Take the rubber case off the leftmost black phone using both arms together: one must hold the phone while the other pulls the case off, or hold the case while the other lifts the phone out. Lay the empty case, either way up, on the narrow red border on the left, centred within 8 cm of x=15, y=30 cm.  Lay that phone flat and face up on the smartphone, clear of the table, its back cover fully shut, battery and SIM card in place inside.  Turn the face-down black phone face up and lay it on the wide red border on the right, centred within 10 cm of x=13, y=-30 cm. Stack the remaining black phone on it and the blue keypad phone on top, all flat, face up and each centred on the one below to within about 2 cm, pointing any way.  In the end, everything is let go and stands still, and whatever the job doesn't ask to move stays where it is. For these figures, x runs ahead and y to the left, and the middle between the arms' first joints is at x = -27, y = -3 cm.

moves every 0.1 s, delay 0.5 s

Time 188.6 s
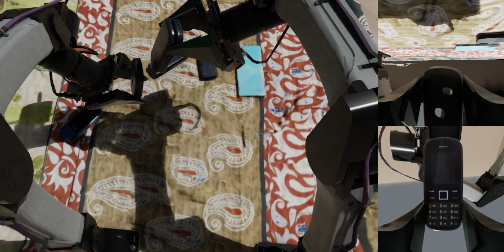C568 R485591324407532482521508403047 L466633321555584497506500600053

R519572510502496471490 L494486506506504498490
R523569509506495471490 L493487509508505499490
R526570512512493470490 L489487515511508501490
R525568512510494471490 L491486515510506500490
R528569515513493471490 L488487518512508501490
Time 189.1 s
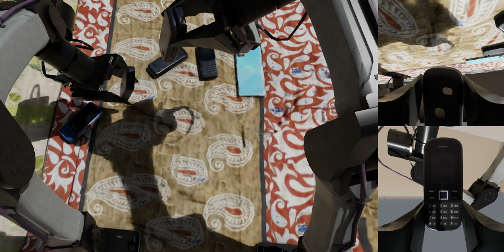C568 R488586323414549488524519405047 L459637323541591497528490596053

R530570517516492470490 L486489520515510502490
R527567516513493472490 L489488519513508500490
R529568517516492471490 L488489522515509501490
R532568518519491470490 L486490525517511503490
R535569520523490468490 L483490528519513504490
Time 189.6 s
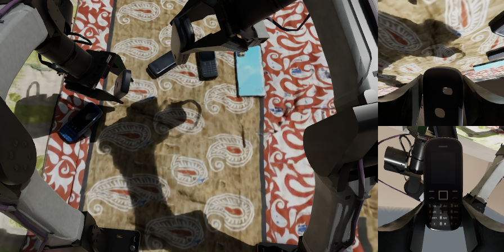C568 R492592324420559491531527409047 L455638325533594499540487591053

R539564521526490468490 L481490530521514505490
R541557521529489468490 L480490531522515506490
R542553522530489467490 L480491532522515506490
R543552524530489466490 L480490532522516507490
R544554525529489465490 L480490531522516507490
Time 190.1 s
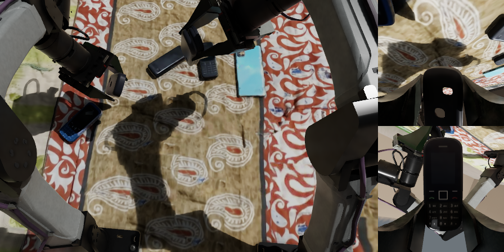C568 R496600326427568494541537417047 L449639328524597504555482581053

R545555526528490464490 L480491529522516507490
R547554527527490464490 L480491528522516507490
R549551529528491463490 L480490528523517507490
R550549530528492462490 L480485531524517507490
R551548530528492461490 L479482532526518507490
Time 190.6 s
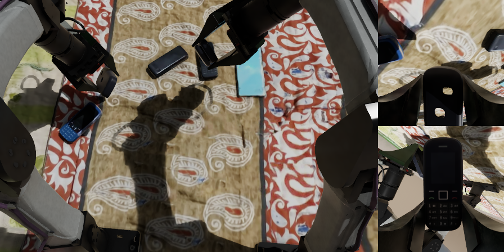C568 R502609329437577505557551435047 L442641334514598517574478564053

R552546532527493461490 L479478534527518507490
R552544533527493460490 L479477534528518508490
R553543533527494459490 L480475536528518508490
R554541533527494459490 L480474537529519508490
R555538534527495459490 L480472538529519508490
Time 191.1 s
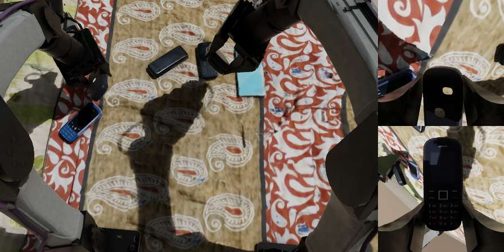C568 R509619331449584518574553458047 L435647340506596529588481543053

R554535535528495459490 L480471538529520508490
R553533536527496459490 L482471538529519508490
R552531535527497460490 L485472538528519506490
R548530535524499464490 L490478536526516504490
R543530533522501467490 L493482535524514502490
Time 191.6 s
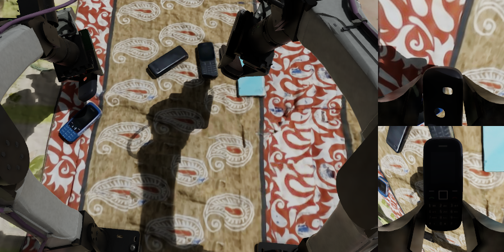C568 R518630335464587533588543481047 L427650345502590544597488520053

R538521531518504471490 L497482530520510499490
R535521528515506474490 L500487527516508497490
R532522526512508477490 L501492524514506496490
R531527521509509478490 L502497521511505495490
R531531517507510478490 L503497518510504494490
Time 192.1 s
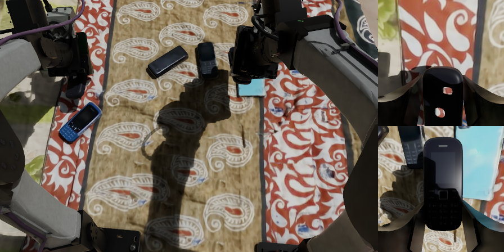C568 R526641339476585547596526501047 L419653351500582557600500500053

R531534516505510478490 L503493518511504494490
R531536514504510478490 L503491518511504494490
R531537513503510478490 L503490518511504494490
R531537512503510479490 L503493517510504494490
R531536512503510479490 L503495515509504494490
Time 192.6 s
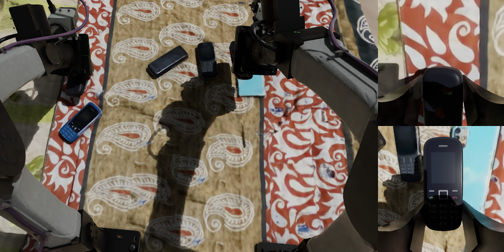C568 R527643344478580556597522507047 L418656355500578562600504495053

R531533511503510479490 L504495513508504493490
R531531511503510479490 L504495511507503493490
R531528510503510479490 L504495509506503493490
R531528509503510479490 L504495508505503493490
R531528509503510479490 L504495508505503493490
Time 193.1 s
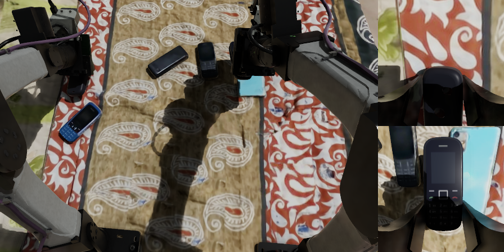C568 R527646345479579557597521507047 L418657357500576565600505495053

R531529509503510479490 L504495508505503493490
R531529508503510479490 L504495508505503493490
R531529508502510479490 L504495508505503493490
R531528508502510479490 L504495507505503493490
R532528508502510479490 L504495507505503494490
R531528508502510479490 L505495506504502495490
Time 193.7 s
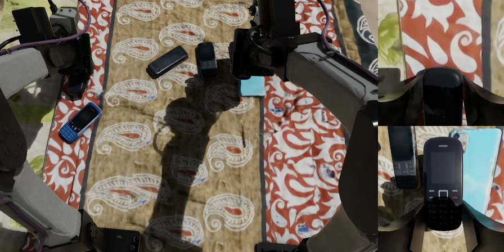C568 R527647346478579557597521507047 L418657358500575566600505495053

R531528508502510479490 L505495506504502496490
R531528508502510479490 L505495505504502496490
R531528508502510479490 L505495505503502496490
R531528508502510479490 L505495505503502496490
R531524507503510479490 L505495504503502496490
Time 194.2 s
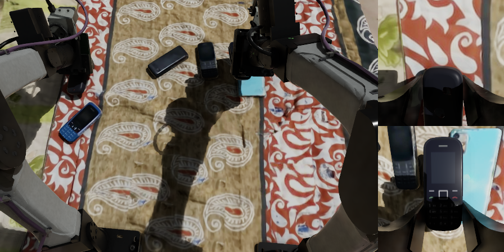C568 R527647346478579557597521507047 L417657359502574567600502494053

R530514508504510481490 L505495504503502496490
R528503510505510484490 L505495504503502496490
R528503509504511485490 L505495504503502496490
R528502508504511486490 L505495504503502496490
R528502508504511486490 L505495504503502497490
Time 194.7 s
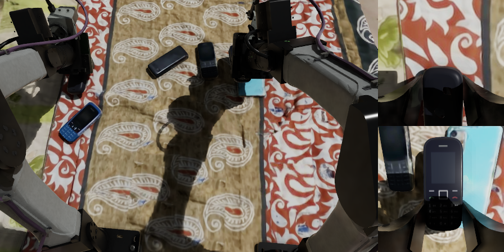C568 R527652346481580556598518507048 L417657359502574568600502494053

R527502507503511486490 L504495504503501498490
R527502507503511486490 L502495504503501499490
R527502507503511486490 L501495503
R527502507503511486490 L501495503
R527502507503511486490 L501495503
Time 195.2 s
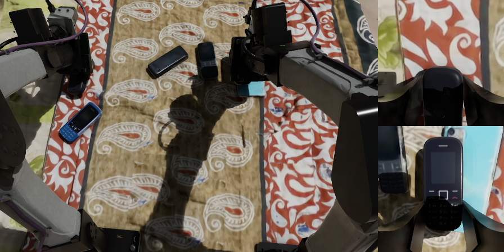C568 R528654346483580557599515508047 L418657359504573568600501493053

R527502507503511486490 L500495503
R526502507503510487490 L500495503
R524501506503509488490 L500495503
R522501505502508489490 L500495502
R520500504502508490490 L500495502
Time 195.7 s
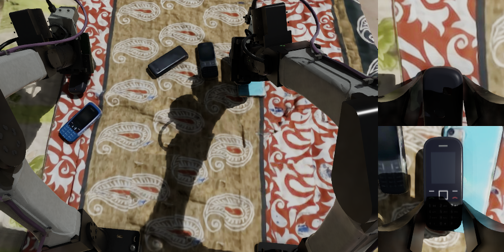C568 R528654346484580557599515508047 L418657359506573568600500492053

R519500503502508491490 L500495502
R519500503502508491490 L500495502
R518500503502507491490 L500495502
R518500503502507491490 L500495502
R518500503502507492490 L500495502
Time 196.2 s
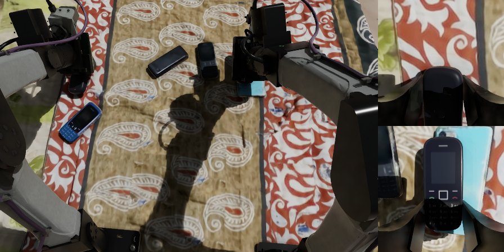C568 R530654347488580558599511506047 L419657359506572569600500492053

R518500503502507492490 L500495502
R517500503502507492490 L500496502
R518500503502507492490 L500496501
R518500503502507492490 L500496501
R518500502502507492490 L500496501
R518500502502507492490 L499496501
R517500502502507492490 L499496501
